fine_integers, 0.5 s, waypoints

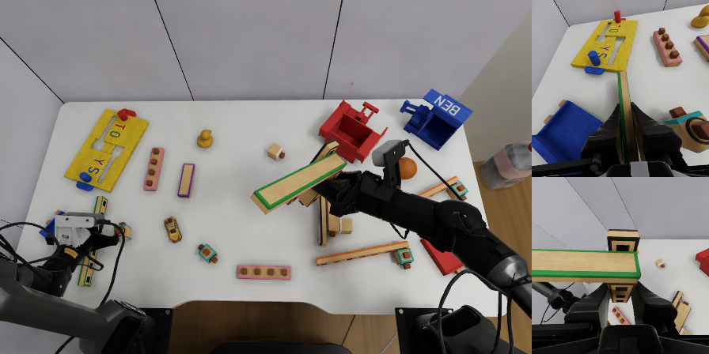R 255 -74 277, 50 80 -35, 55 -60 -58, 31. L 252 470 29, 76 0 -65, -1 -100 -2, 15. Camera 12 8 854, 40 3 -92, 0 -100 -4
25518,-7394,27702,-20221,-3536,-9534,3115,25234,47017,2918,-28400,308,-13120,1542

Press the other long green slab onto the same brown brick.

25522,-7395,27698,-20230,-3517,-9519,0,25336,46784,3008,-28388,137,-13279,0
